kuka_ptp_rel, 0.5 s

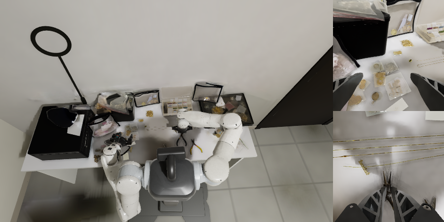R joints 0 -55 -26 -99 165 20 -64, 371 -106 33, 0 0 -100, -7 -100 0, 10. L joints 116 -82 -124 -134 6 50 -51, 354 302 129, 78 -22 -58, -26 -97 1, 82. Camera -174 21 1326, 51 -2 -86, -6 -100 -2

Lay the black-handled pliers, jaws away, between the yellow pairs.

R: PTP_REL {A1 -3.05, A2 3.55, A3 3.01, A4 -14.95, A5 -5.57, A6 -2.60, A7 -4.50}
R: GRIP(0.0)
